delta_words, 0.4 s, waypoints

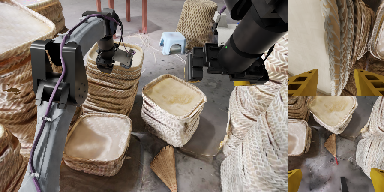R 172 235 323, 2 89 46, 100 0 -5, 93. L -132 408 641, -5 90 44, -17 42 -89, 48. Camera 786, 2 67 74, 100 -4 0

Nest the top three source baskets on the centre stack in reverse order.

L right 1 up 1 near 1 tipaway 0 close 5
